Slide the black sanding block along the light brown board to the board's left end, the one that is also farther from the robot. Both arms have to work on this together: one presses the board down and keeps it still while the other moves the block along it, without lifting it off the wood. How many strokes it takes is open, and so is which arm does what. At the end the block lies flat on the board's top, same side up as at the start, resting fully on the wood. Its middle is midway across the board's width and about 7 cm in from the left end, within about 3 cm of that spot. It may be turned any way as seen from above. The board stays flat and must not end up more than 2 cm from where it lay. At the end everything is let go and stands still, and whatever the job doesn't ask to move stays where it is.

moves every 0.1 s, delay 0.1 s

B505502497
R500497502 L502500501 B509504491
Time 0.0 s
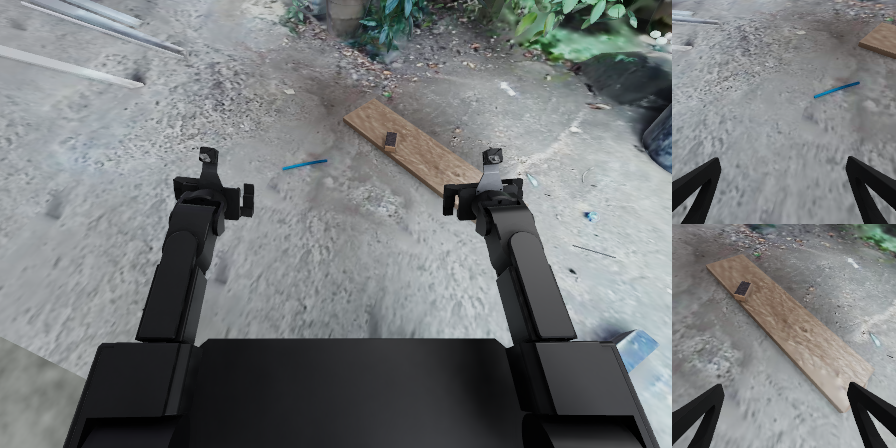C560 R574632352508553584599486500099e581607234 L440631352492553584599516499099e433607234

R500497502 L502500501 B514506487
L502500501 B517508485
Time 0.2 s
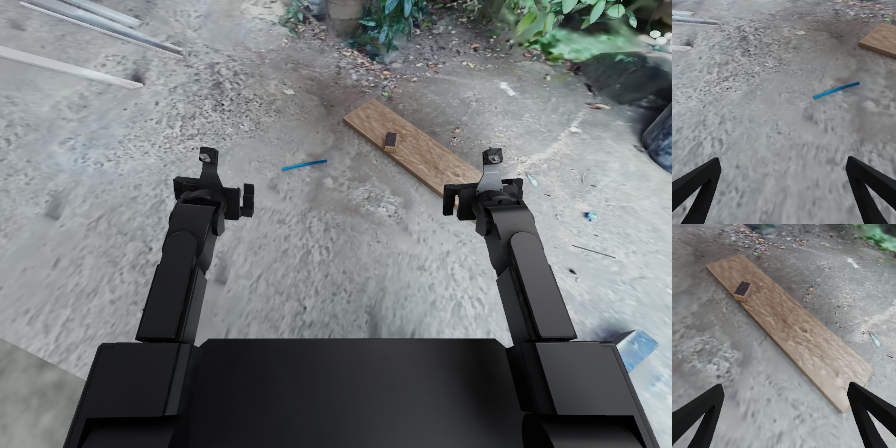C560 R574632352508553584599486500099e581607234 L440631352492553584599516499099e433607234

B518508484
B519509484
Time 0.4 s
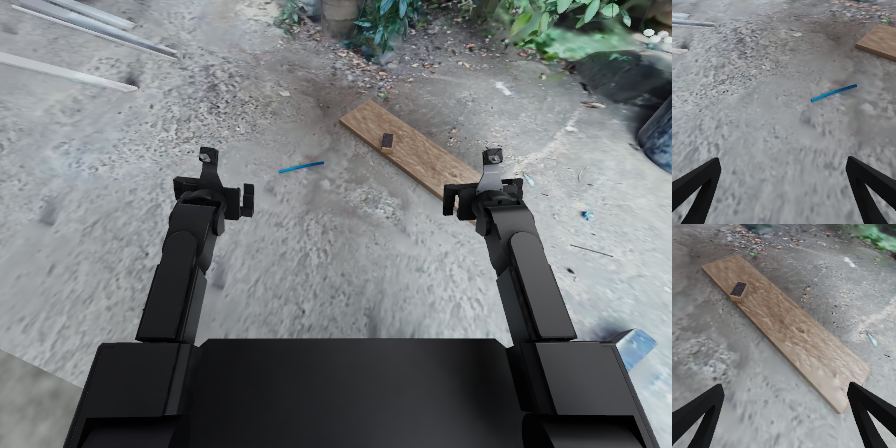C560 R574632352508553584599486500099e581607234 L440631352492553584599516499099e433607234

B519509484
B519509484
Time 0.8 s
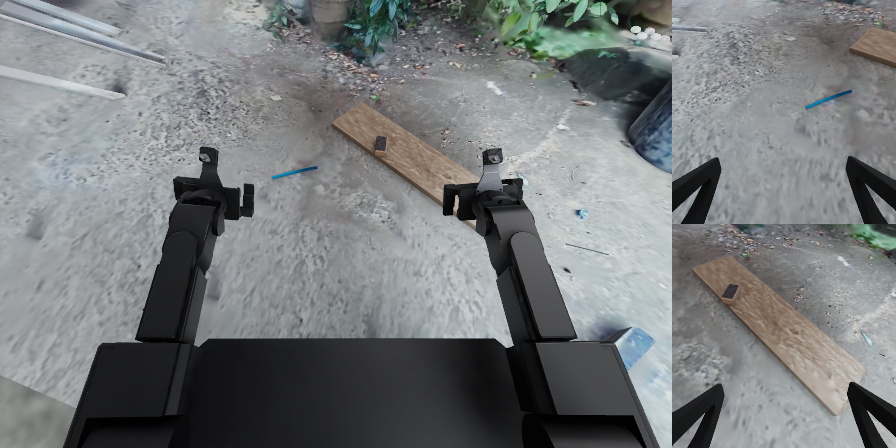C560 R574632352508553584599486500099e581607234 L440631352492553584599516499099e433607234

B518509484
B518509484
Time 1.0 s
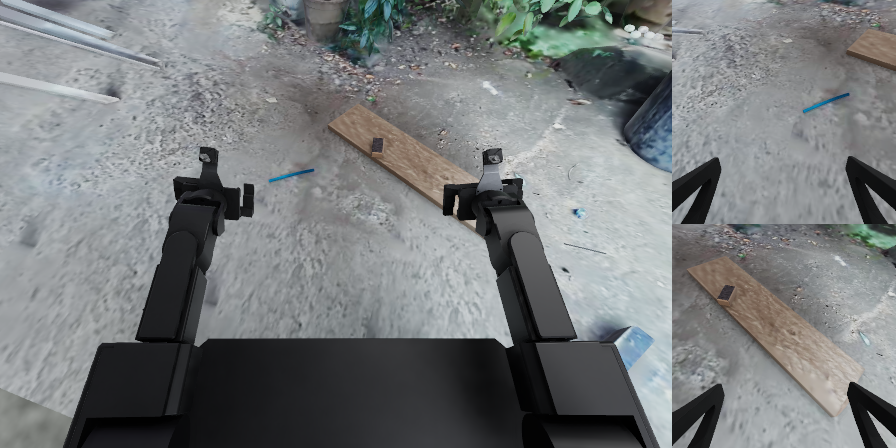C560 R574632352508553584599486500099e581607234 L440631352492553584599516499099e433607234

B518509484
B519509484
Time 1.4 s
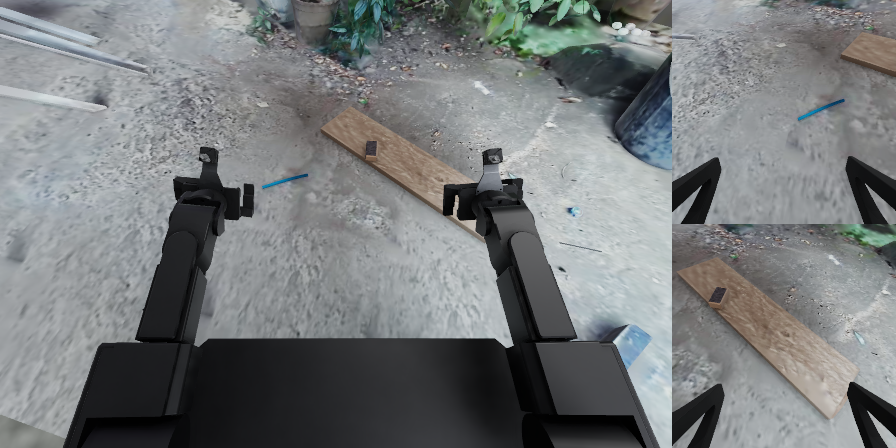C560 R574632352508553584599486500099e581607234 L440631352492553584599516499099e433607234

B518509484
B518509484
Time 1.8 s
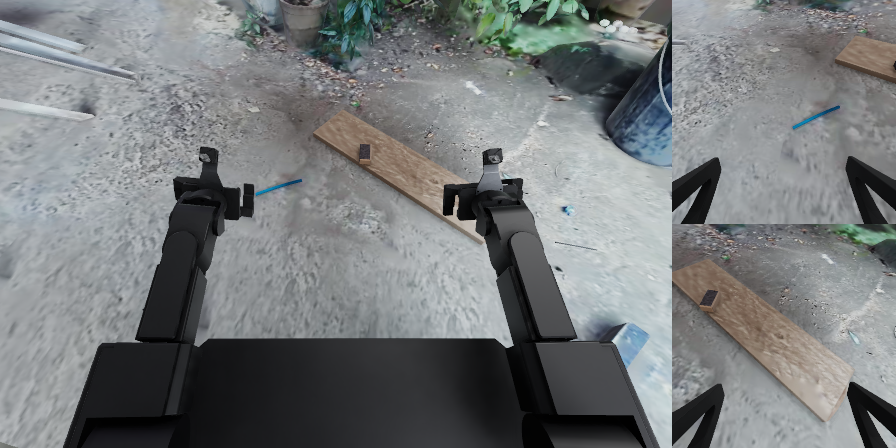C560 R574632352508553584599486500099e581607234 L440631352492553584599516499099e433607234

B519509484
B519509484
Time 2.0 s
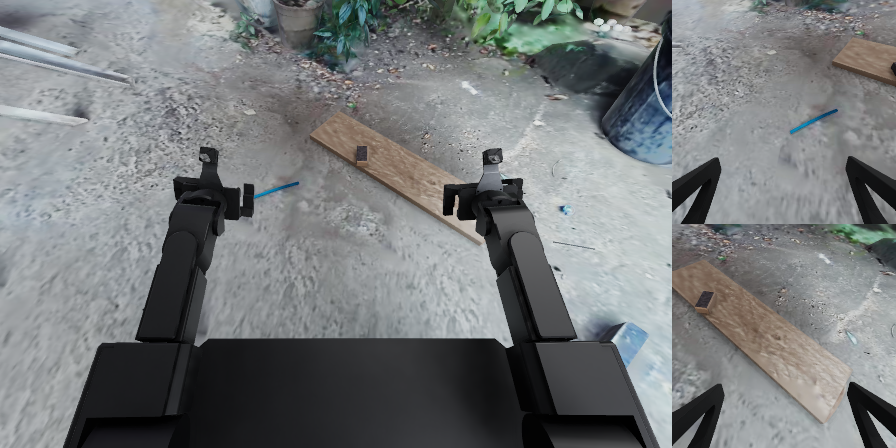C560 R574632352508553584599486500099e581607234 L440631352492553584599516499099e433607234

B519509484
B518509484
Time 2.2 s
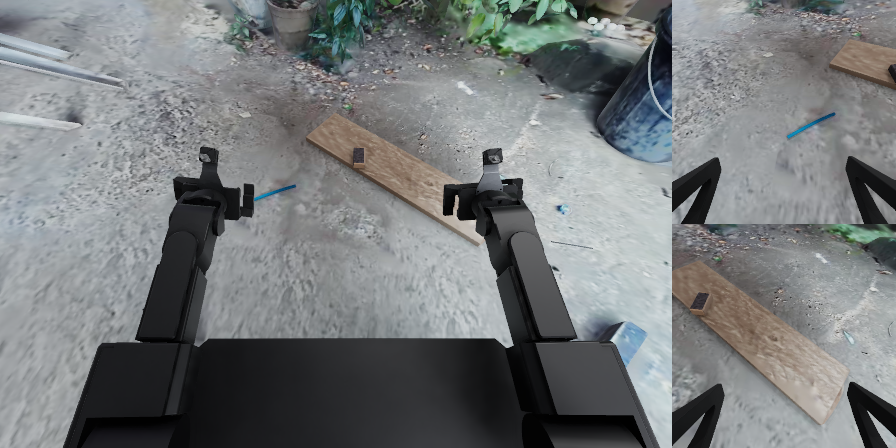C560 R574632352508553584599486500099e581607234 L440631352492553584599516499099e433607234

B518509484
B518509484
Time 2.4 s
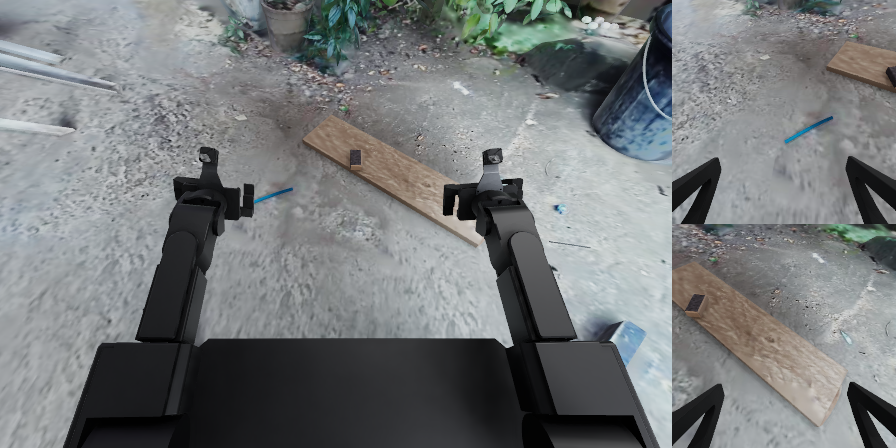C560 R574632352508553584599486500099e581607234 L440631352492553584599516499099e433607234

B518509484
B518509484
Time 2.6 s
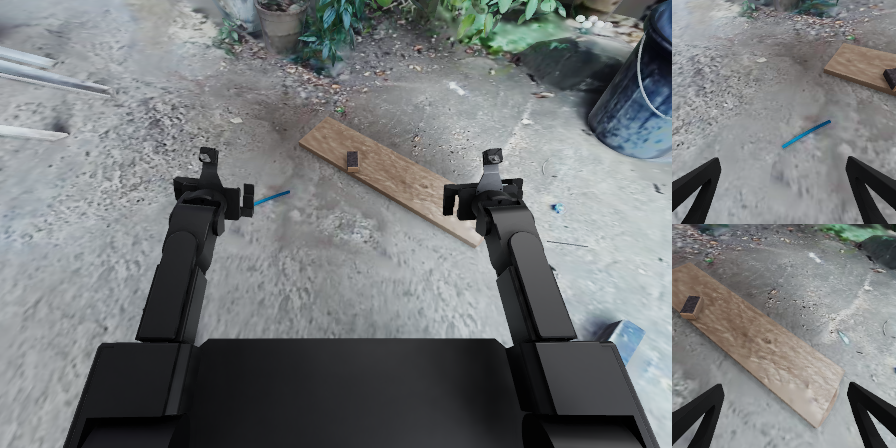C560 R574632352508553584599486500099e581607234 L440631352492553584599516499099e433607234

B518509484
B518509484
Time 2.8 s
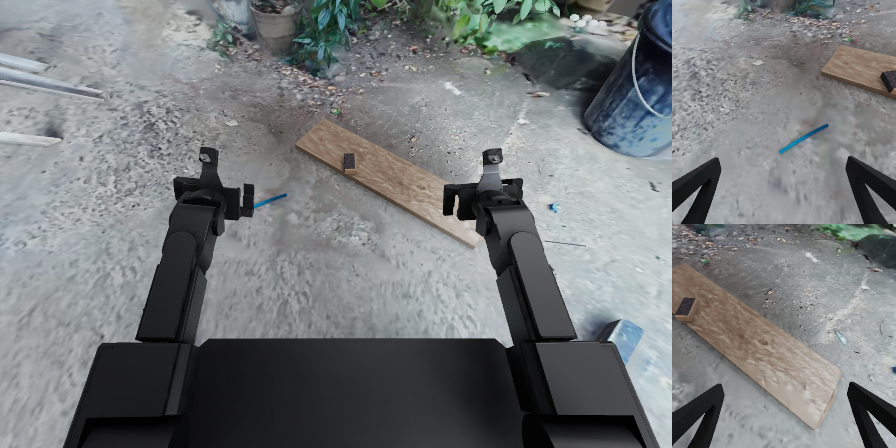C560 R574632352508553584599486500099e581607234 L440631352492553584599516499099e433607234

B519509484
B519509485
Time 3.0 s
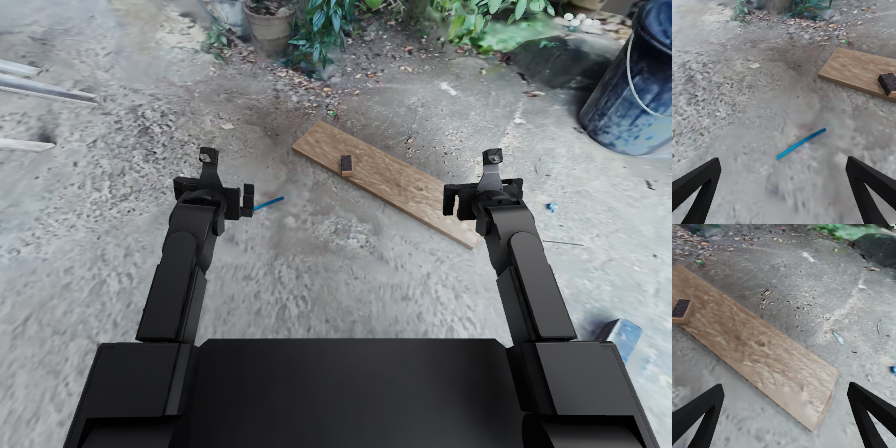C560 R574632352508553584599486500099e581607234 L440631352492553584599516499099e433607234

B519509484
B518509484
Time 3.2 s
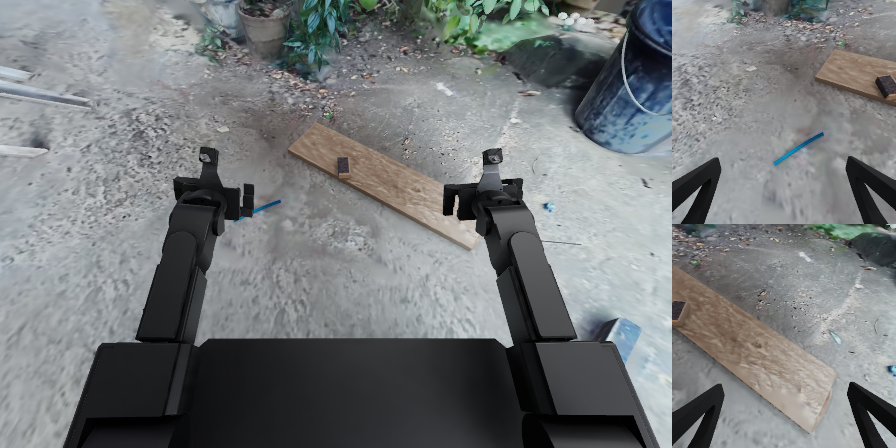C560 R574632352508553584599486500099e581607234 L440631352492553584599516499099e433607234

B518509484
B518509484
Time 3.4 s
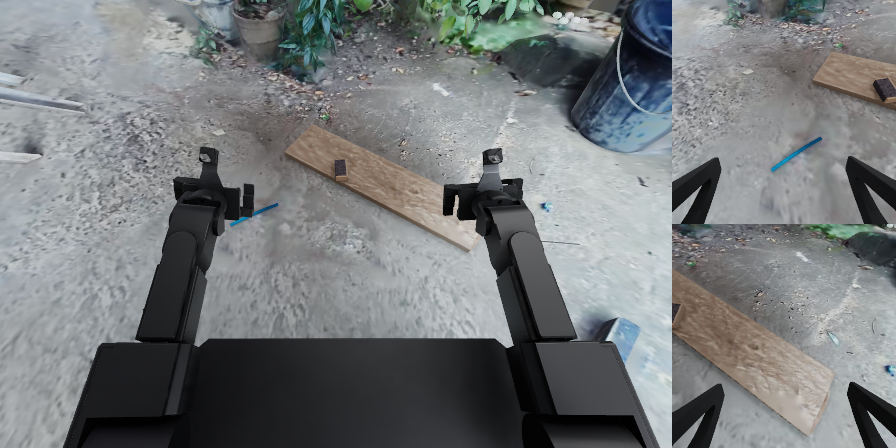C560 R574632352508553584599486500099e581607234 L440631352492553584599516499099e433607234

B518509484
B518509484
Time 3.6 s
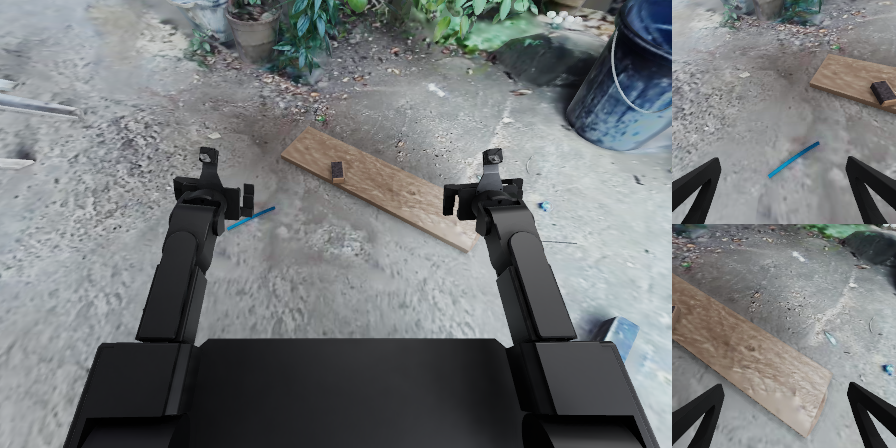C560 R574632352508553584599486500099e581607234 L440631352492553584599516499099e433607234

B518509484
B518509484
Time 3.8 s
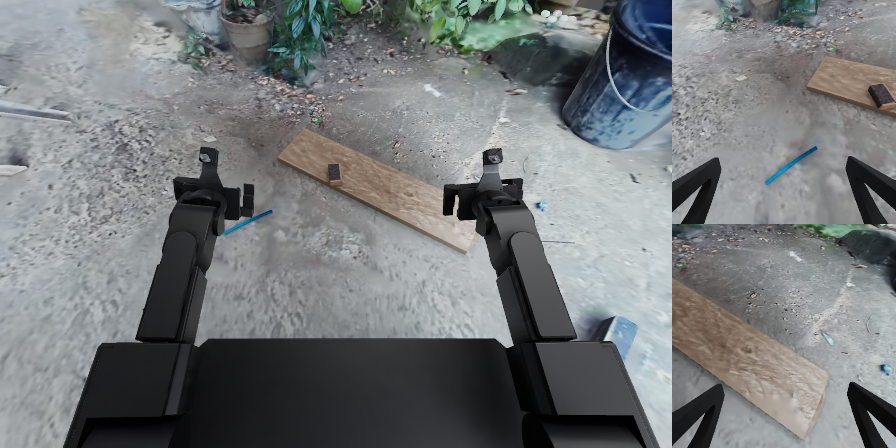C560 R574632352508553584599486500099e581607234 L440631352492553584599516499099e433607234

B518509484
B519509484
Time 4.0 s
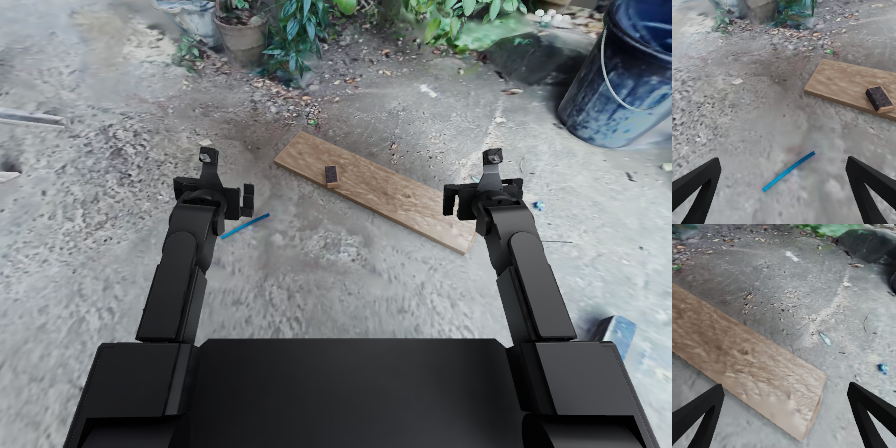C560 R574632352508553584599486500099e581607234 L440631352492553584599516499099e433607234

B519509484
B519509484
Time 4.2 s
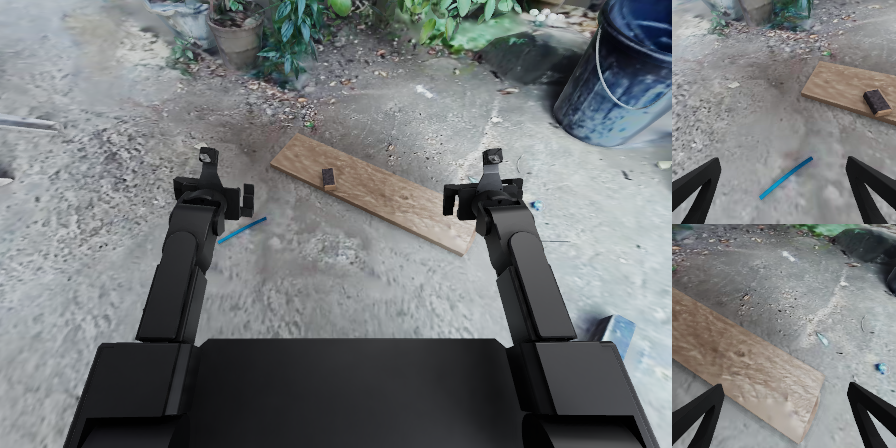C560 R574632352508553584599486500099e581607234 L440631352492553584599516499099e433607234

B518509484
B518509484
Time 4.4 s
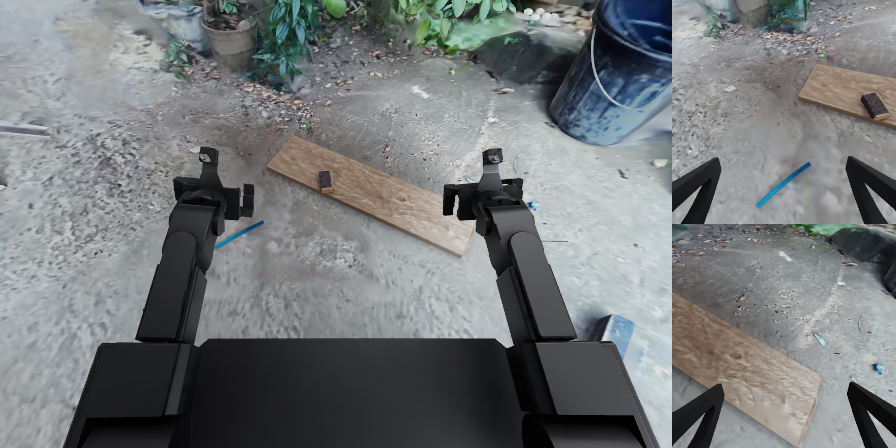C560 R574632352508553584599486500099e581607234 L440631352492553584599516499099e433607234

B518509484
B518509484
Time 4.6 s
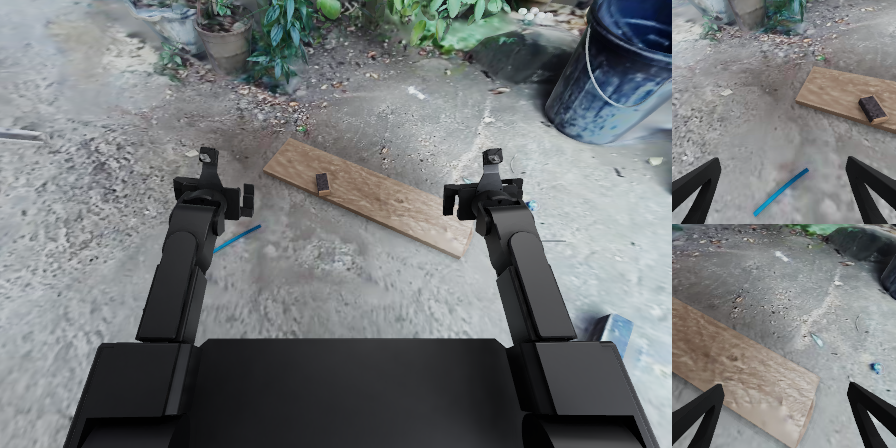C560 R574632352508553584599486500099e581607234 L440631352492553584599516499099e433607234

B518509484
B518509485
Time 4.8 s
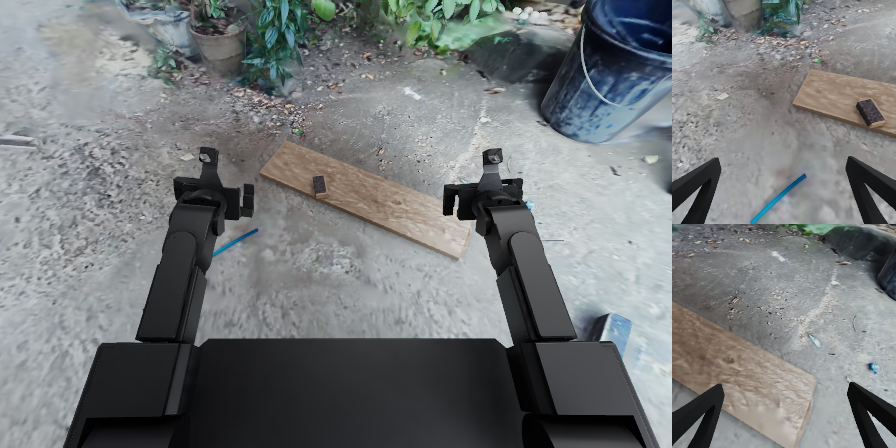C560 R574632352508553584599486500099e581607234 L440631352492553584599516499099e433607234

B518509484
B518509484
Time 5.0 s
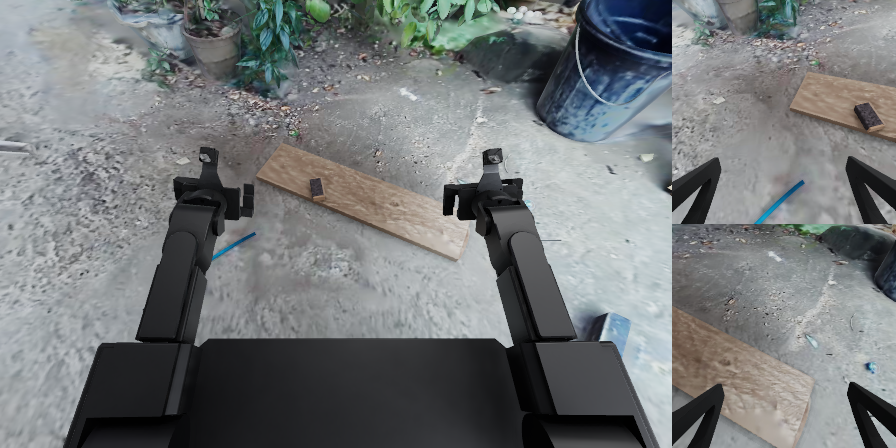C560 R574632352508553584599486500099e581607234 L440631352492553584599516499099e433607234

B518509484
B518509484
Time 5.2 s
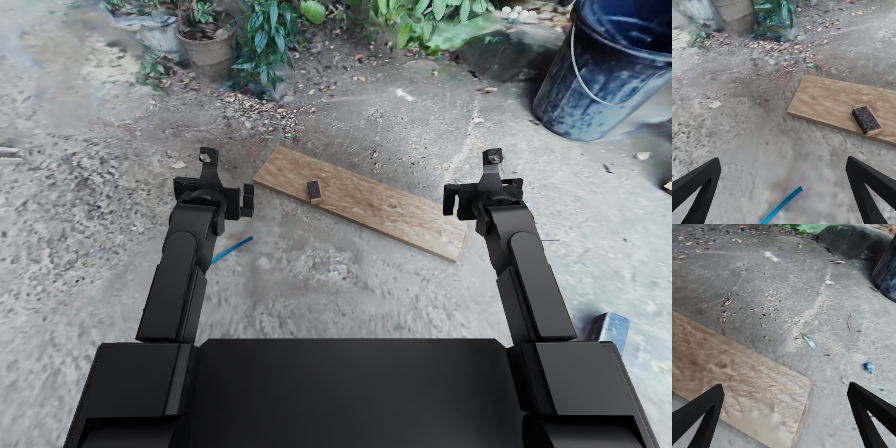C560 R574632352508553584599486500099e581607234 L440631352492553584599516499099e433607234

B518509484
B518509484
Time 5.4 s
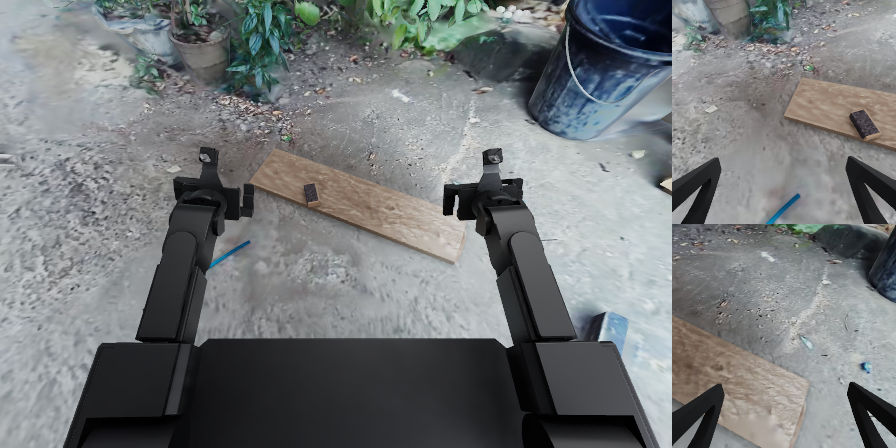C560 R574632352508553584599486500099e581607234 L440631352492553584599516499099e433607234

B518509484
B518509484
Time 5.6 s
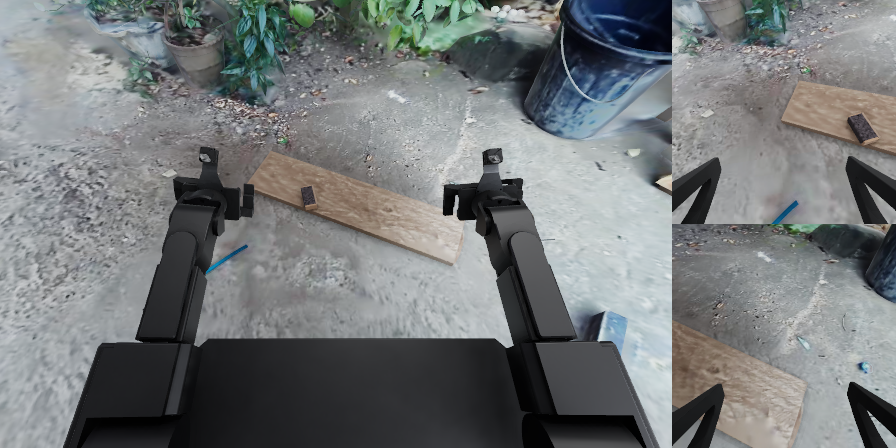C560 R574632352508553584599486500099e581607234 L440631352492553584599516499099e433607234

B518509484
B518509485
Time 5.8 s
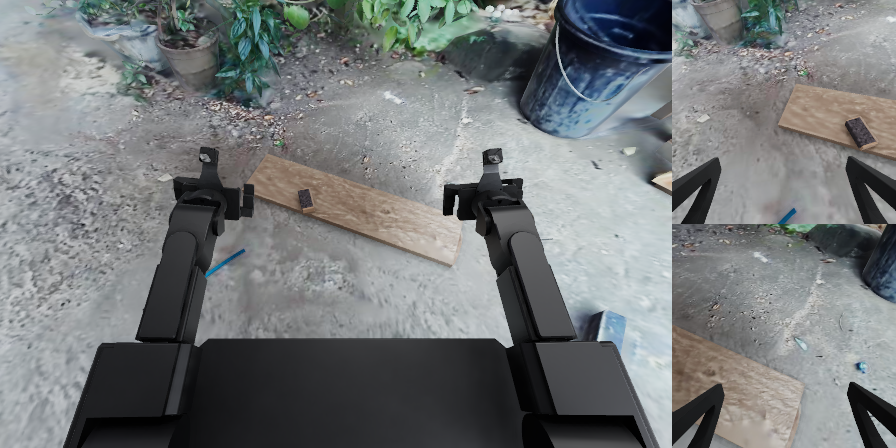C560 R574632352508553584599486500099e581607234 L440631352492553584599516499099e433607234

B518509484
B518509484
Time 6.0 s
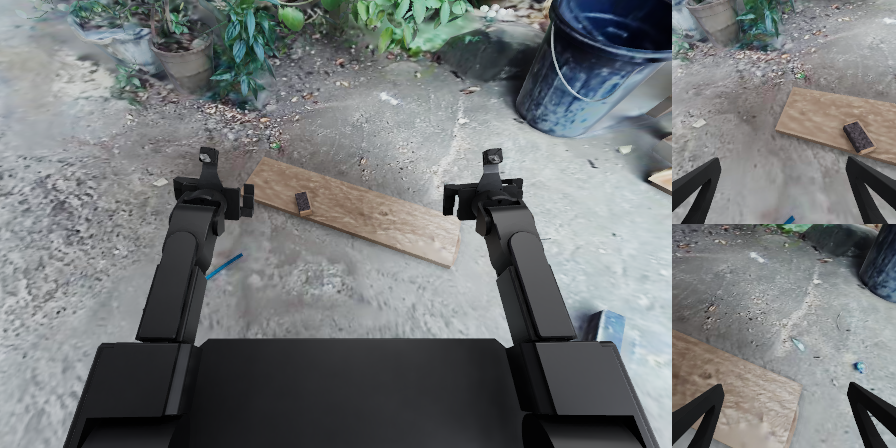C560 R574632352508553584599486500099e581607234 L440631352492553584599516499099e433607234

B518509484
B518509484
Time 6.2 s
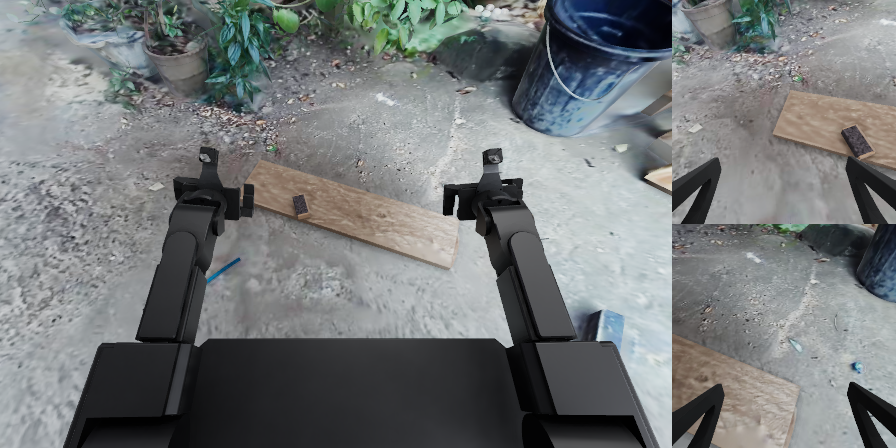C560 R574632352508553584599486500099e581607234 L440631352492553584599516499099e433607234

B518509484
B519508484
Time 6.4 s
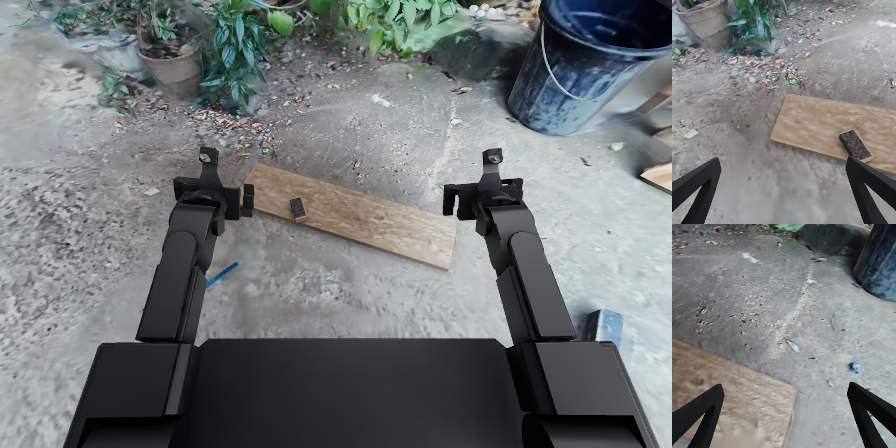C560 R574632352508553584599486500099e581607234 L440631352492553584599516499099e433607234

B519508484
B519508485
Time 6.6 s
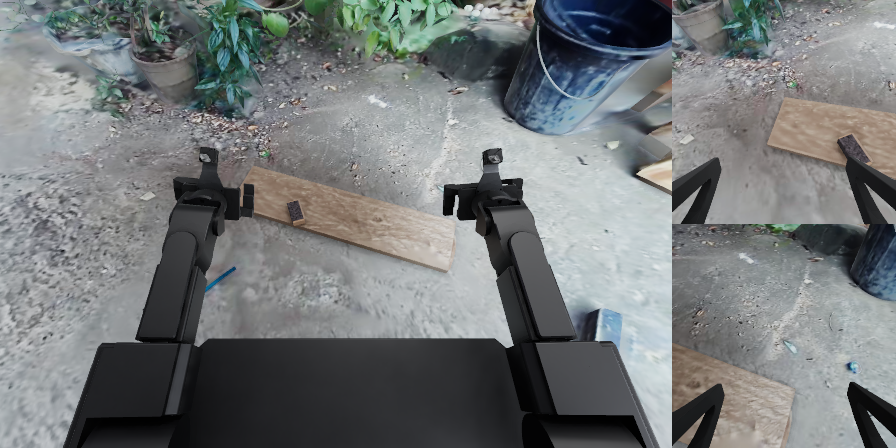C560 R574632352508553584599486500099e581607234 L440631352492553584599516499099e433607234

B519508484
B519507484
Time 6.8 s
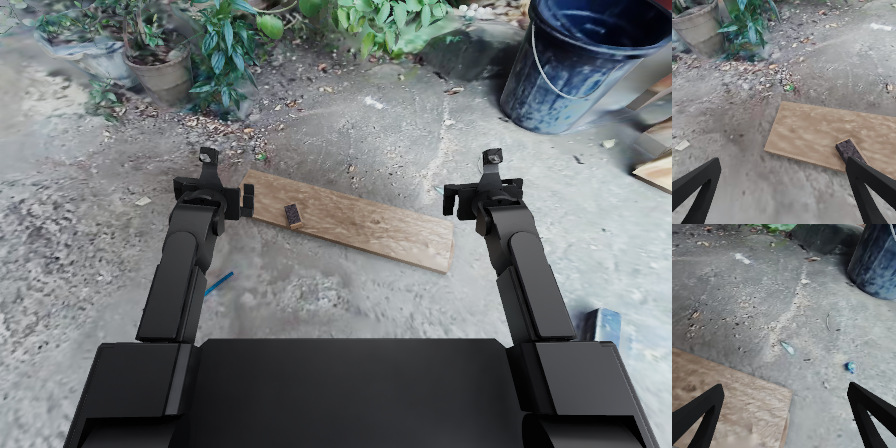C560 R574632352508553584599486500099e581607234 L440631352492553584599516499099e433607234

B519507484
B519507484
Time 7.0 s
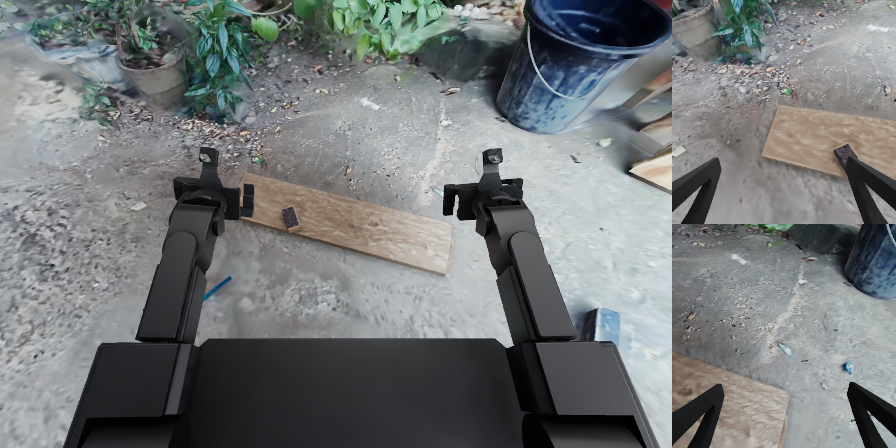C560 R574632352508553584599486500099e581607234 L440631352492553584599516499099e433607234

B519507484
B519507484
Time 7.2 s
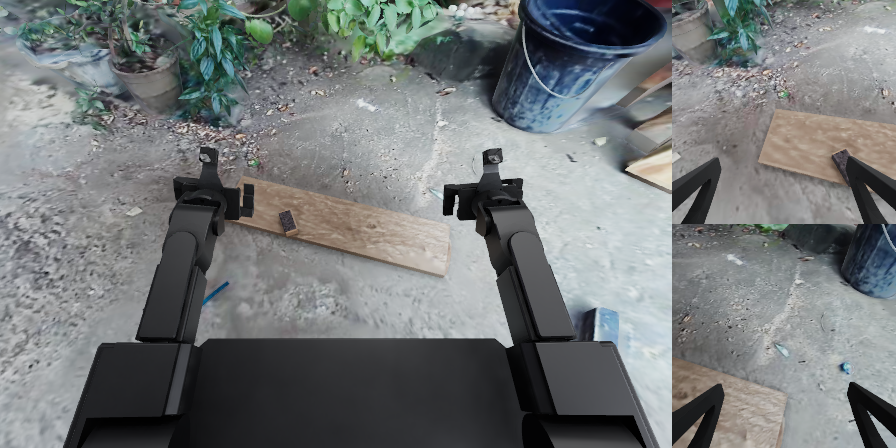C560 R574632352508553584599486500099e581607234 L440631352492553584599516499099e433607234

B519508484
B519508484
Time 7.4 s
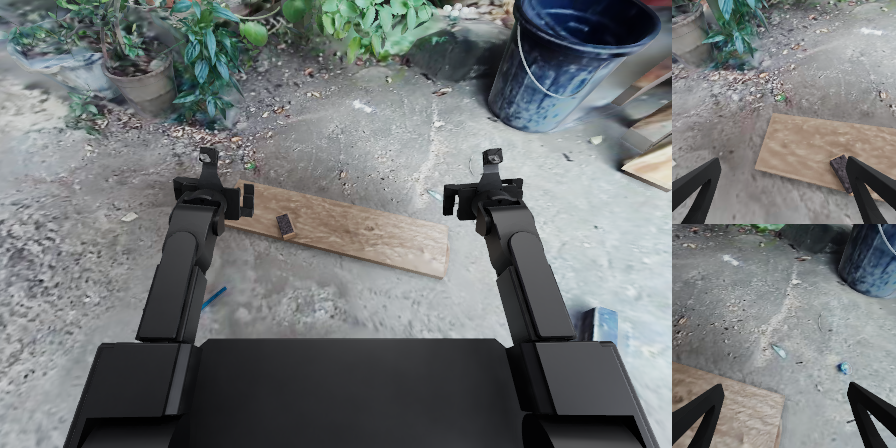C560 R574632352508553584599486500099e581607234 L440631352492553584599516499099e433607234

B519508484
B519507484
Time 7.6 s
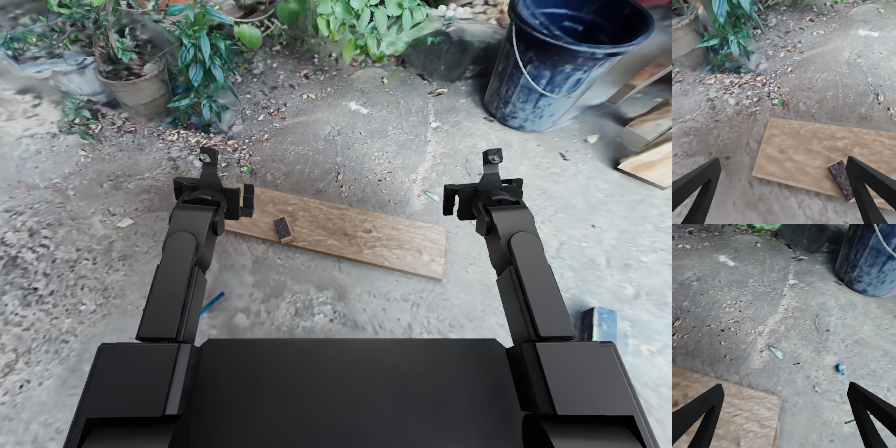C560 R574632352508553584599486500099e581607234 L440631352492553584599516499099e433607234

B519507484
B519507484
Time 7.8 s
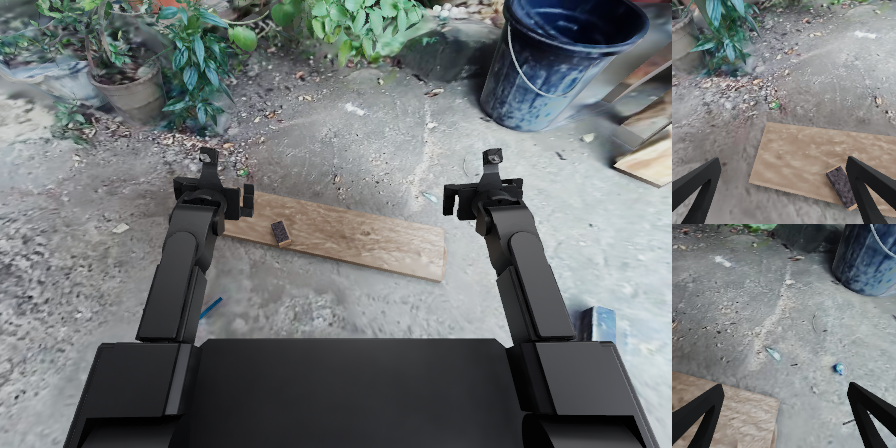C560 R574632352508553584599486500099e581607234 L440631352492553584599516499099e433607234

B519507484
B519508484
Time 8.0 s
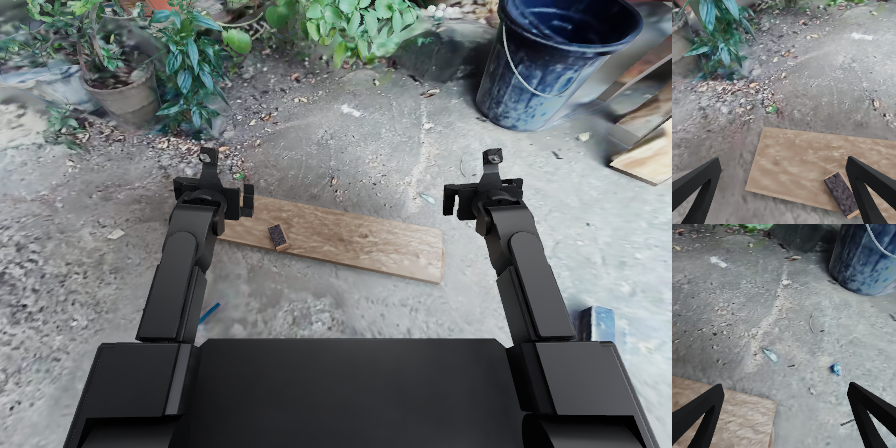C560 R574632352508553584599486500099e581607234 L440631352492553584599516499099e433607234

B519508485
B519508484
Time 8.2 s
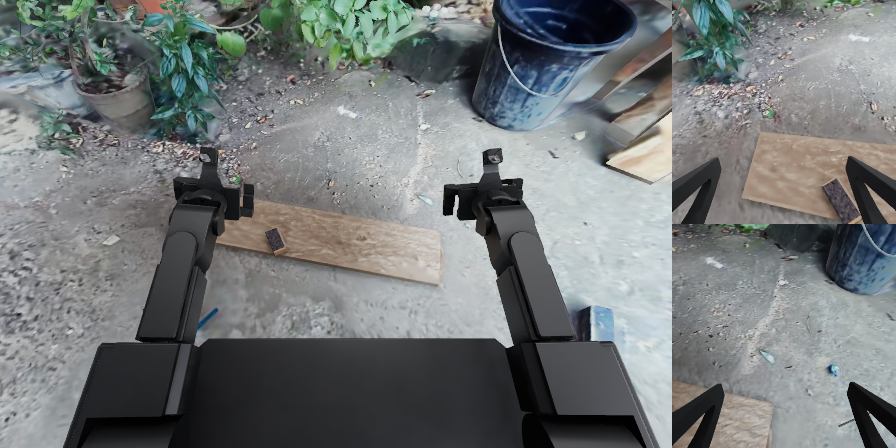C560 R574632352508553584599486500099e581607234 L440631352492553584599516499099e433607234

B519508484
B519507484
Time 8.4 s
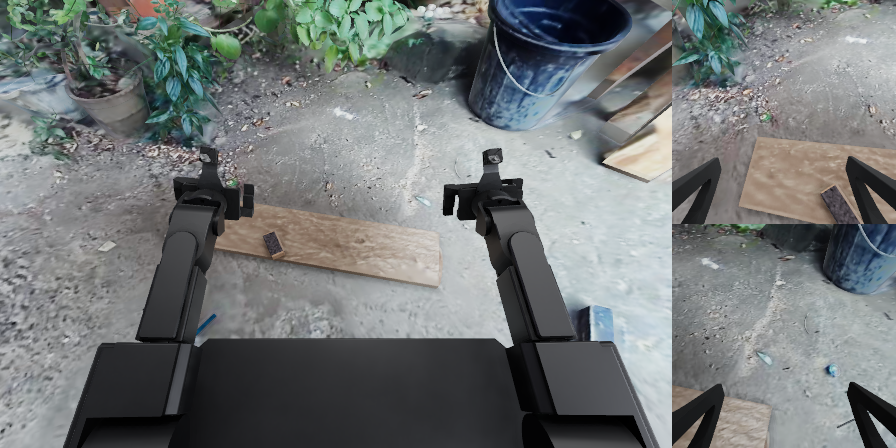C560 R574632352508553584599486500099e581607234 L440631352492553584599516499099e433607234

B519507484
B519507484
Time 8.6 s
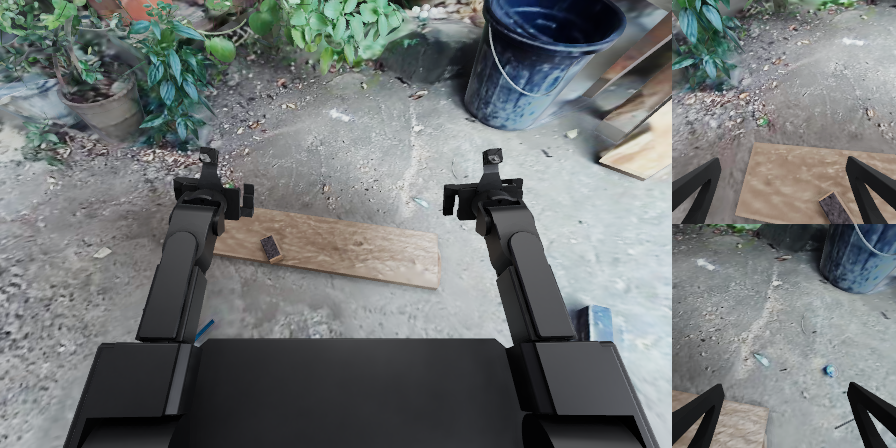C560 R574632352508553584599486500099e581607234 L440631352492553584599516499099e433607234

B519507484
B519508484
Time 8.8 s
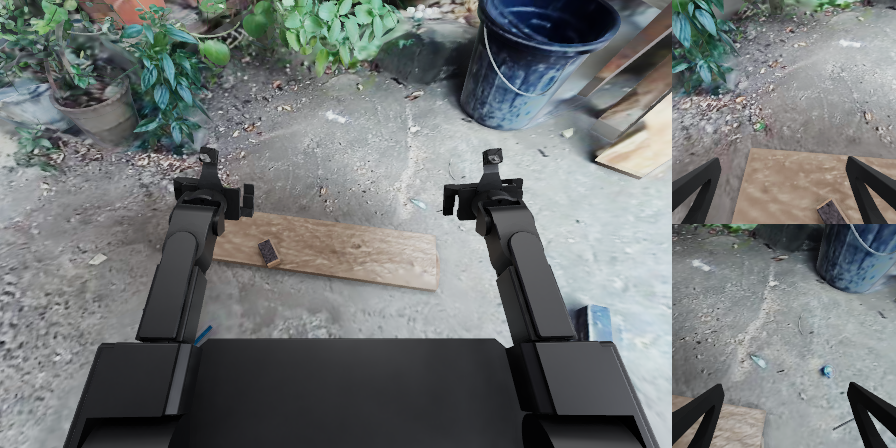C560 R574632352508553584599486500099e581607234 L440631352492553584599516499099e433607234

B519508484
B519508484
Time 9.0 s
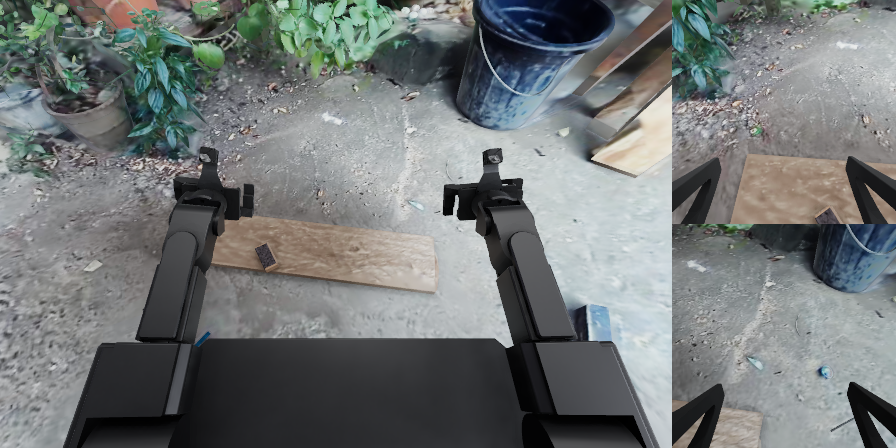C560 R574632352508553584599486500099e581607234 L440631352492553584599516499099e433607234

B519508484
B519508484
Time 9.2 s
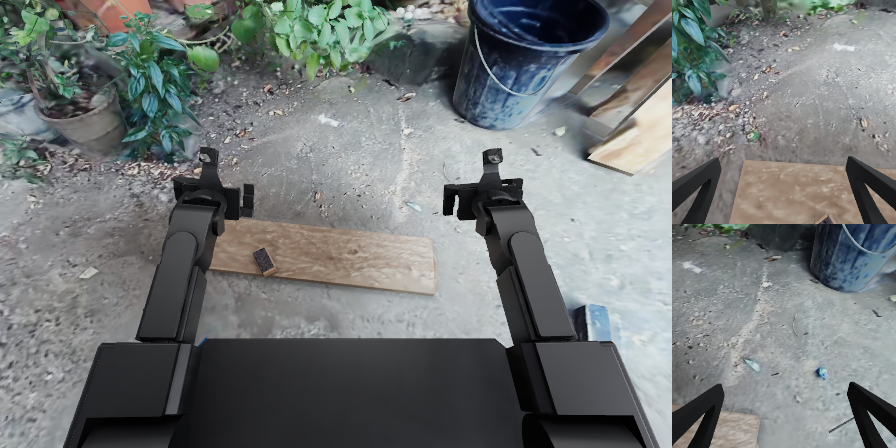C560 R574632352508553584599486500099e581607234 L440631352492553584599516499099e433607234

B519507484
B519507484
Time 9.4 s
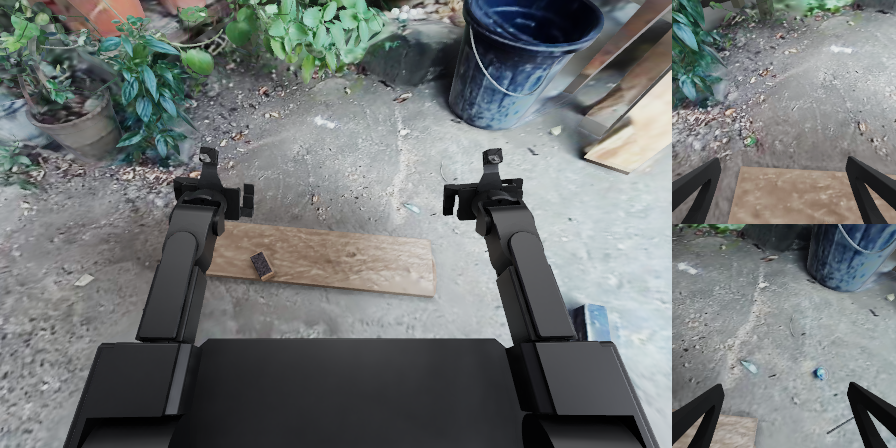C560 R574632352508553584599486500099e581607234 L440631352492553584599516499099e433607234

B519507484
B514506489
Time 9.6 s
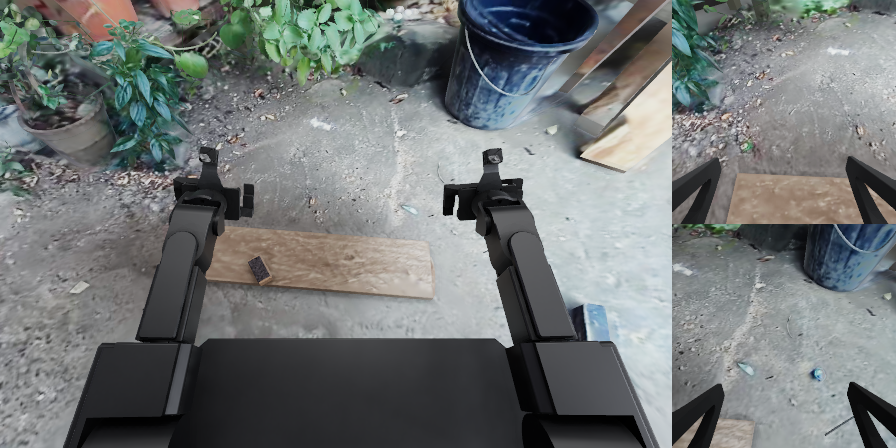C560 R574632352508553584599486500099e581607234 L440631352492553584599516499099e433607234

B510504494
B506502497
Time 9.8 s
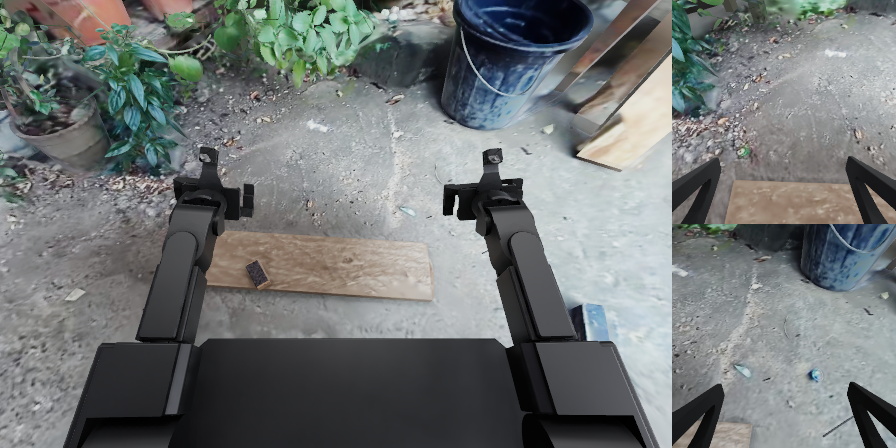C560 R574632352508553584599486500099e581607234 L440631352492553584599516499099e433607234

hold
hold
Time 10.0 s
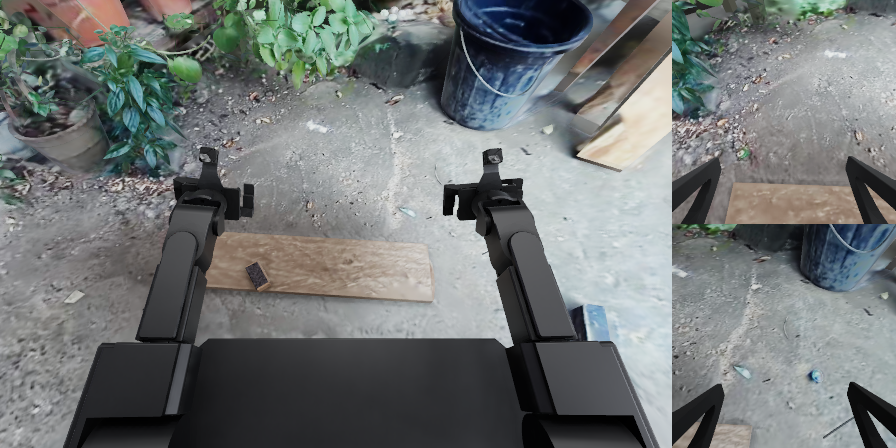C560 R574632352508553584599486500099e581607234 L440631352492553584599516499099e433607234

hold
hold
R497506498497499500460 L503505498497502501500
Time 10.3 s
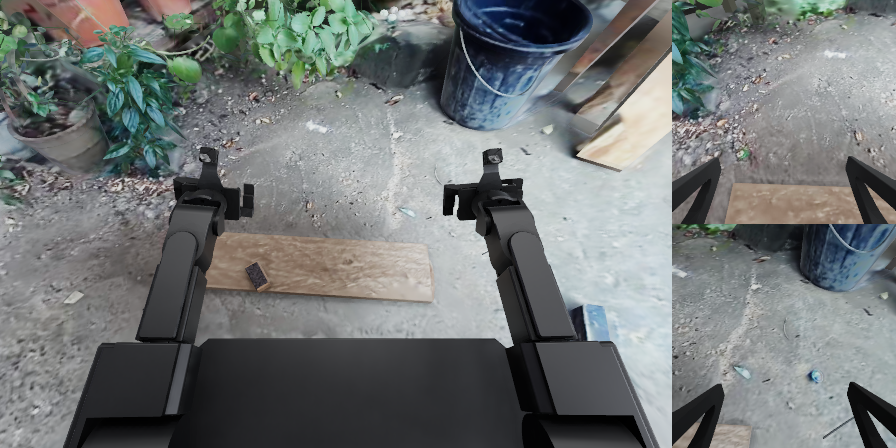C560 R574632352508553584599486500099e581607234 L440631352492553584599516499099e433607234

R494512497494498499460 L506510496494505502500
R489522495490495498460 L510519493490509504500
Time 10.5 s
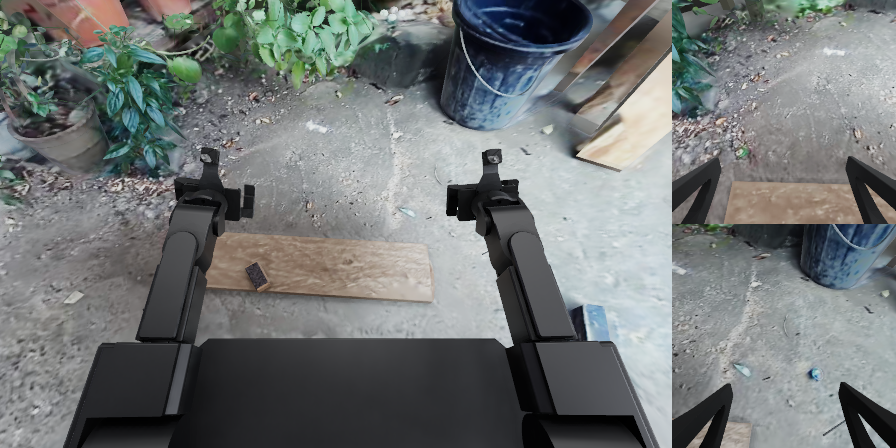C560 R574633351508555583599486501075e581607234 L441632351494555583599516497099e433607234

R483533493486493498460 L510526491487511506500
R489522497491496499460 L505517495492507504500
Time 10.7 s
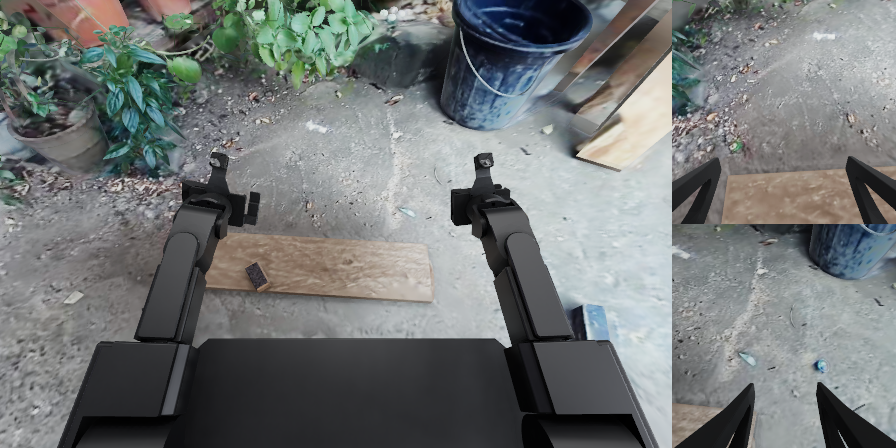C560 R571638349504562578599485506041e581607235 L444637349498562578597519488099e431607234

R491520499492497498467 L506514498494507503500
R486526497489495498485 L509518496491509504500
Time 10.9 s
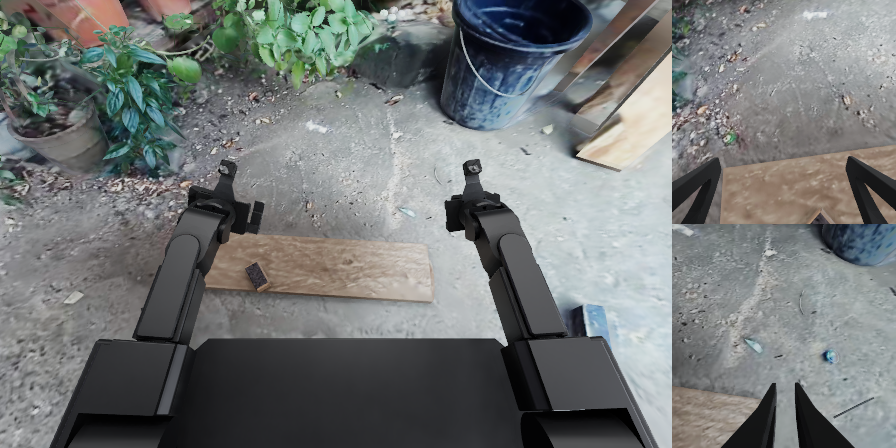C560 R569643348503567574598485509007e581607236 L445641347500567575596520482099e429606235

R486524498491496498500 L506517496492507504500
R487526496490496498500 L505518495491508504500
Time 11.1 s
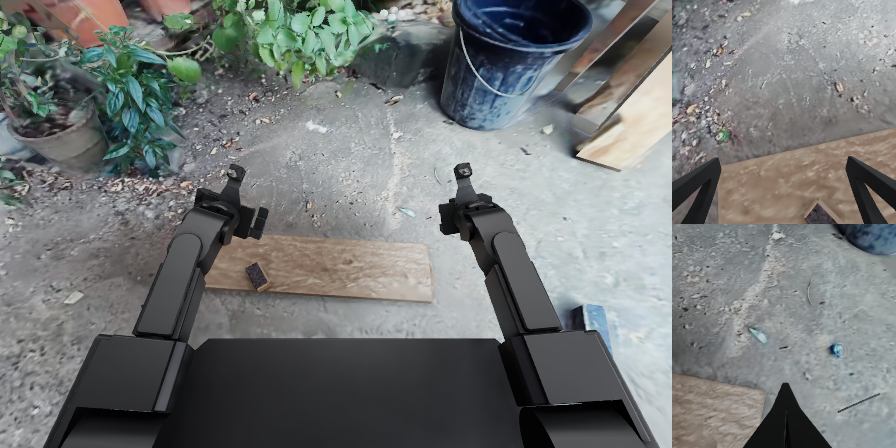C560 R566648347502572570598484514000e581607237 L447645346503571570594521475099e428606236

R483530495488495499500 L507521493489510505500
R484524498491496499500 L504516496492507504500
